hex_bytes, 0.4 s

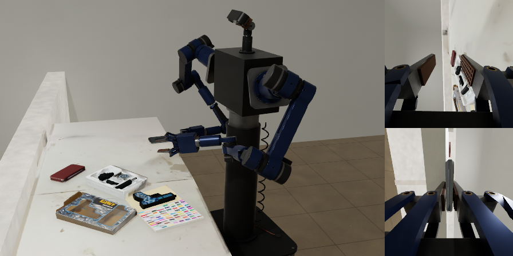R -101 847 2163, -90 0 -43, 0 -100 0, 10. L -151 712 1722, -94 20 27, 20 98 -1, 45. Base. Head -8 55. Camera 853, 0 34 94, 100 0 0

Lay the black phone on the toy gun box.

82593E82B80D844835FFF800800800800800800662800800800800800
